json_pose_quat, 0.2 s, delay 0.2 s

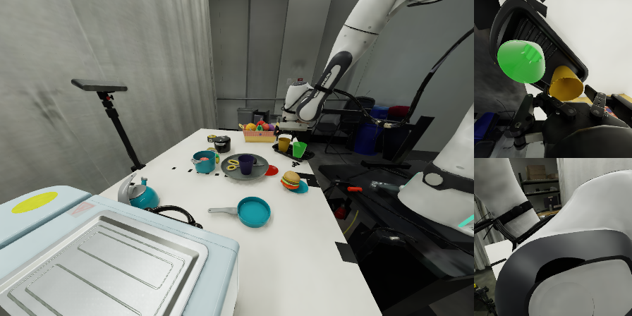R 331 -501 76, -3 -31 -95, 99 -12 1, 88. Camera 579 334 399, 6 -87 -49, -100 -7 0
{"arm": {"position": [0.331, -0.501, 0.076], "rotation": [0.107, 0.738, 0.656, -0.114], "gripper": 0.088}}

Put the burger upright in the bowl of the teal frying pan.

{"arm": {"position": [0.331, -0.496, 0.102], "rotation": [0.103, 0.735, 0.661, -0.113], "gripper": 0.089}}
